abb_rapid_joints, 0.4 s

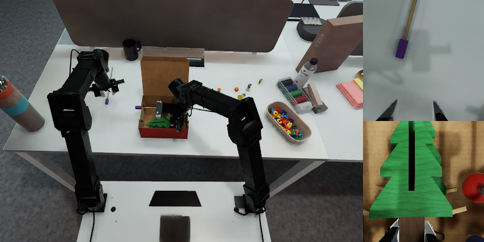R joints 38 123 97 -50 -13 -51, 345 17 44, 3 34 -94, 100 -1 3, 22. L joints 1 119 108 -66 -3 -19, 449 312 98, 19 6 -98, 35 -94 1, 31. Camera -182 -1 871, 54 -2 -84, 0 -100 3
T_ROB_R: MoveAbsJ [38.3,122.9,96.8,-49.9,-12.8,-50.5], vmax, fine, tool0;
T_ROB_R: g_MoveTo 21.7;
T_ROB_L: MoveAbsJ [0.7,118.6,107.5,-65.8,-2.9,-19.3], vmax, fine, tool0;
T_ROB_L: g_MoveTo 31.0;

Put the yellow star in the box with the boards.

T_ROB_R: MoveAbsJ [38.0,122.8,96.5,-49.2,-11.9,-50.5], vmax, fine, tool0;
T_ROB_R: g_MoveTo 33.4;
T_ROB_L: MoveAbsJ [4.0,122.9,108.7,-61.9,-0.1,-5.8], vmax, fine, tool0;
T_ROB_L: g_MoveTo 30.3;
